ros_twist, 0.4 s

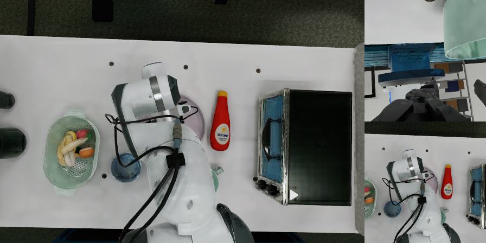R 339 -1 133, -90 -29 -32, 26 -96 12, 44. Camera 504 28 935, 4 -2 -100, 2 -100 3

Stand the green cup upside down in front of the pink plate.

twist: {linear: {x: -0.002, y: -0.001, z: -0.002}, angular: {x: 0.00, y: 0.00, z: 0.00}}
gripper: {position: 0.044}
